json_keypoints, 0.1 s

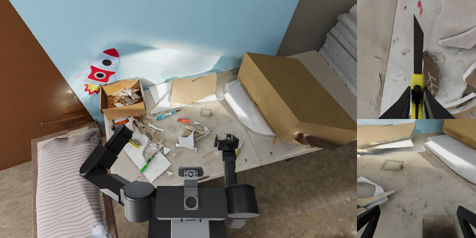R 441 -234 102, 93 -1 -36, 0 -100 1, 99. L 418 390 83, 5 0 -100, 84 -54 5, 16. Camera -110 25 1355, 47 3 -88, 2 -100 -2
{"right": {"points": [329.2, -233.4, 144.8, 441.6, -174.6, 101.5, 441.1, -293.8, 102.5]}, "left": {"points": [411.5, 390.5, 202.6, 432.8, 380.4, 83.5, 402.6, 399.8, 81.9]}}

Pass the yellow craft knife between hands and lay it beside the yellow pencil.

{"right": {"points": [329.2, -233.4, 144.8, 441.6, -174.7, 101.5, 441.1, -293.7, 102.5]}, "left": {"points": [414.6, 353.3, 206.4, 437.3, 340.4, 88.8, 420.4, 353.2, 86.1]}}
